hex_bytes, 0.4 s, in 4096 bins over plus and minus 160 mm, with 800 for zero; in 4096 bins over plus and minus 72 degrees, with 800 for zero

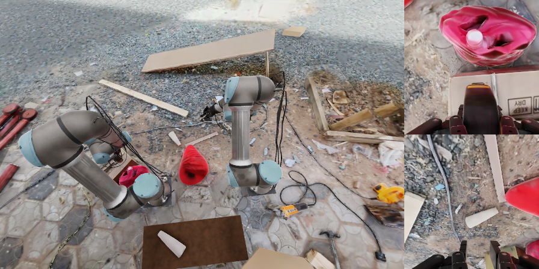R -27 1188 766, -69 72 -7, 11 1 -99, 34. L -633 1155 422, 4 100 -2, -65 1 -76, 39. Camera 1471, -2 89 46, 100 2 0

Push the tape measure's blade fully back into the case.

8008008008008008009D57E07FA8E780382E7FEFEE
